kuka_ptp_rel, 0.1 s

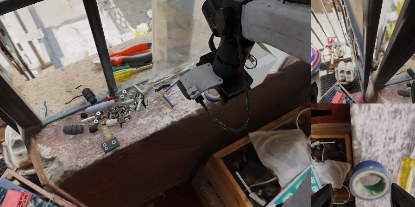R joints 3 106 71 -55 0 -103, 325 -209 37, 0 0 -100, 96 28 0, 61. L joints 19 52 65 -48 14 9, 276 279 303, 83 2 -55, 3 -100 0, 98. Camera 40 5 616, 44 -10 -89, -23 -97 0

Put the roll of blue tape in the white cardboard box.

R: PTP_REL {A1 0.15, A2 0.24, A3 -0.78, A4 1.13, A5 0.25, A6 0.15}
R: GRIP(60.8)
